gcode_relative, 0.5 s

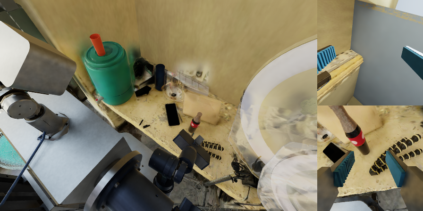R 346 -285 752, 72 4 -69, -13 -97 -20, 47. L -449 378 1255, 46 -18 87, -84 24 49, 92. Camera 38 -279 1427, 43 33 -84, 60 -80 0

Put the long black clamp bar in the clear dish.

T1 G91 G1 X0.0 Y0.0 Z0.0 A0.0 B0.0 C0.0 S45.2
T2 G91 G1 X-77.8 Y-35.7 Z-104.1 A-5.0 B-23.0 C11.8 S91.5
